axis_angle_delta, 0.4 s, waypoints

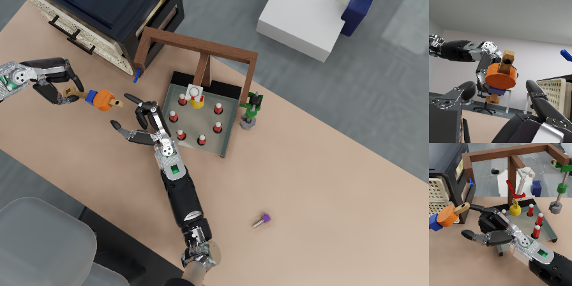R 412 83 185, -1 89 45, 98 -8 17, 62, tips 22 2 163, 10 77 151, -2 34 79, -16 33 80, -26 24 71. L 411 200 164, 2 -55 -83, 100 -2 4, 13, tips -23 31 158, -10 53 146, 2 34 81, 17 32 80, 27 23 72. Camera 226 -231 1097, 21 8 -97, 39 -92 1

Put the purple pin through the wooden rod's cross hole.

right position: -1.7 -6.9 -1.0; rotation: -0.90 -0.42 0.07 24.5; gripper: 6.9; thumb: 0.0 0.0 0.0; index: 0.0 0.0 0.0
left position: 0.3 -0.5 0.2; rotation: 0.62 0.02 -0.78 2.8; gripper: 0.0; index: 0.0 0.0 0.0
